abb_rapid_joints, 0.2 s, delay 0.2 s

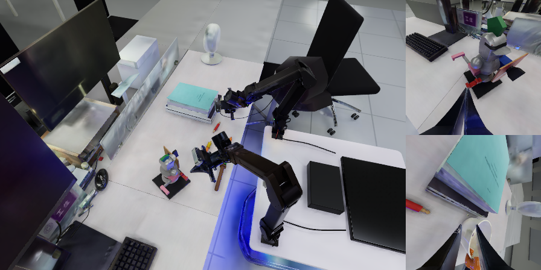R joints 19 75 45 -26 37 -24, 324 -310 106, 58 -45 -68, 29 -66 69, 26. L joints -42 91 61 -26 -58 -52, 365 168 158, 76 42 -49, 48 -88 0, 0. Camera 201 627 1023, 16 -60 -79, -97 -26 0
T_ROB_R: MoveAbsJ [19.0,74.8,44.6,-26.1,37.2,-24.4], vmax, fine, tool0;
T_ROB_R: g_MoveTo 25.6;
T_ROB_L: MoveAbsJ [-42.2,90.6,61.2,-25.8,-57.8,-52.1], vmax, fine, tool0;
T_ROB_L: g_MoveTo 0.0;

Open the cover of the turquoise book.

T_ROB_R: MoveAbsJ [31.6,84.6,30.1,24.0,61.4,-52.2], vmax, fine, tool0;
T_ROB_R: g_MoveTo 19.5;
